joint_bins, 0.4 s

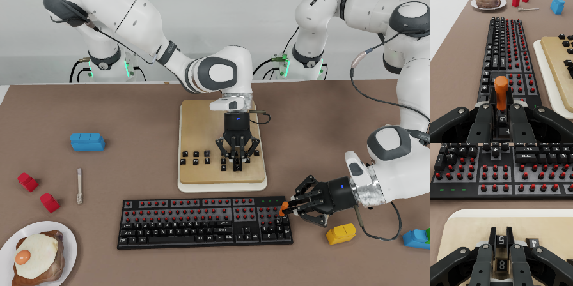R joints 3 41 52 -107 -101 123 113, 551 73 48, 73 0 -68, 0 -100 -1, 16. L joints 41 77 -80 -83 18 125 78, 722 179 121, 0 -85 -52, -100 0 0, 14. Camera 1059 -31 876, -58 4 -81, 4 100 2

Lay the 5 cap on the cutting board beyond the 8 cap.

129 127 127 128 129 129 128 18 128 128 128 128 128 128 128 0
